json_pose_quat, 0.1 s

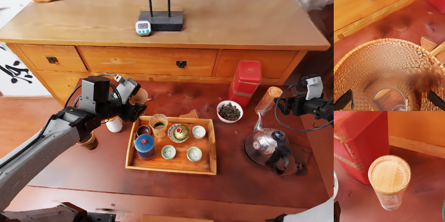R 463 -430 155, 79 29 -54, 34 -94 -1, 97. L 387 150 193, 67 -46 -58, -59 -81 -3, 71. Camera 13 -1 698, 56 6 -83, 6 -100 -3
{"right": {"position": [0.463, -0.430, 0.155], "rotation": [0.085, -0.865, -0.147, -0.472], "gripper": 0.097}, "left": {"position": [0.387, 0.150, 0.193], "rotation": [0.128, 0.844, -0.282, 0.438], "gripper": 0.071}}

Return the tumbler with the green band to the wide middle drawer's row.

{"right": {"gripper": 0.098}, "left": {"position": [0.417, 0.127, 0.203], "rotation": [0.131, 0.839, -0.271, 0.454], "gripper": 0.066}}
